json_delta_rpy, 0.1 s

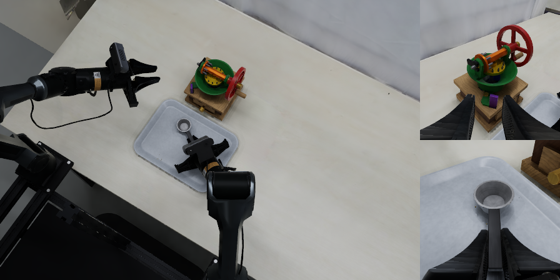R 291 -7 19, 41 76 -51, 87 -49 -1, 11. L 341 143 209, 70 -61 -37, -65 -76 0, 25. Camera -31 -272 1307, 26 17 -95, 54 -84 0

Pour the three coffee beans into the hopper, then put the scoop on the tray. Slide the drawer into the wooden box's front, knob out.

{"right": {"position": {"x": -0.2, "y": 0.3, "z": 0.2}, "grip": 0.00}}
